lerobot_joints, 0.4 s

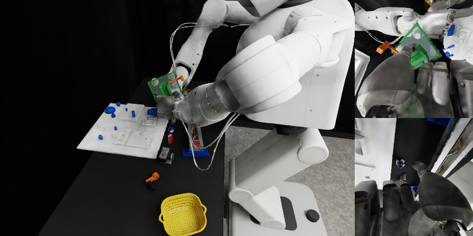R joints 108 -1 -70 74 -93 -26 11, 422 -2 64, 8 -6 -100, -36 -93 3, 33, tips -48 -74 198, -45 -115 198, -24 -78 97, -5 -82 91, 16 -87 80. L joints 101 -58 -42 110 -18 -32 20, 425 102 264, 12 -92 -36, 90 26 -35, 36, tips -47 72 198, -46 119 198, -25 77 99, -5 79 94, 14 83 85. Camera 247 833 733, 15 -78 -61, -98 -19 0
{"right_j1.pos": 108.2, "right_j2.pos": -1.4, "right_j3.pos": -69.7, "right_j4.pos": 74.2, "right_j5.pos": -92.6, "right_j6.pos": -25.8, "right_j7.pos": 11.2, "right_grip.pos": 36, "right_thumb_x.pos": -47.9, "right_thumb_y.pos": -73.8, "right_thumb_z.pos": 198.2, "right_index_x.pos": -44.5, "right_index_y.pos": -114.9, "right_index_z.pos": 198.4, "right_middle_x.pos": -24.4, "right_middle_y.pos": -78.0, "right_middle_z.pos": 96.7, "right_ring_x.pos": -4.6, "right_ring_y.pos": -81.8, "right_ring_z.pos": 91.5, "right_little_x.pos": 16.1, "right_little_y.pos": -87.4, "right_little_z.pos": 80.4, "left_j1.pos": 100.5, "left_j2.pos": -57.6, "left_j3.pos": -42.1, "left_j4.pos": 110.4, "left_j5.pos": -17.9, "left_j6.pos": -32.0, "left_j7.pos": 20.2, "left_grip.pos": 39, "left_thumb_x.pos": -47.2, "left_thumb_y.pos": 72.3, "left_thumb_z.pos": 197.7, "left_index_x.pos": -46.3, "left_index_y.pos": 118.6, "left_index_z.pos": 198.1, "left_middle_x.pos": -25.3, "left_middle_y.pos": 76.8, "left_middle_z.pos": 99.4, "left_ring_x.pos": -5.2, "left_ring_y.pos": 79.2, "left_ring_z.pos": 94.0, "left_little_x.pos": 13.7, "left_little_y.pos": 82.6, "left_little_z.pos": 84.5}

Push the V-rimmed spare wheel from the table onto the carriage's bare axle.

{"right_j1.pos": 124.2, "right_j2.pos": -11.8, "right_j3.pos": -71.6, "right_j4.pos": 108.6, "right_j5.pos": -101.8, "right_j6.pos": -19.4, "right_j7.pos": -8.6, "right_grip.pos": 51, "right_thumb_x.pos": -50.5, "right_thumb_y.pos": -69.2, "right_thumb_z.pos": 199.4, "right_index_x.pos": -46.9, "right_index_y.pos": -121.4, "right_index_z.pos": 199.9, "right_middle_x.pos": -24.4, "right_middle_y.pos": -78.0, "right_middle_z.pos": 96.7, "right_ring_x.pos": -4.6, "right_ring_y.pos": -81.8, "right_ring_z.pos": 91.5, "right_little_x.pos": 16.1, "right_little_y.pos": -87.4, "right_little_z.pos": 80.4, "left_j1.pos": 100.5, "left_j2.pos": -57.6, "left_j3.pos": -42.1, "left_j4.pos": 110.4, "left_j5.pos": -17.9, "left_j6.pos": -32.0, "left_j7.pos": 20.2, "left_grip.pos": 0, "left_thumb_x.pos": -47.1, "left_thumb_y.pos": 72.3, "left_thumb_z.pos": 197.8, "left_index_x.pos": -46.2, "left_index_y.pos": 118.5, "left_index_z.pos": 198.1, "left_middle_x.pos": -25.3, "left_middle_y.pos": 76.8, "left_middle_z.pos": 99.4, "left_ring_x.pos": -5.3, "left_ring_y.pos": 79.2, "left_ring_z.pos": 94.0, "left_little_x.pos": 13.7, "left_little_y.pos": 82.7, "left_little_z.pos": 84.5}
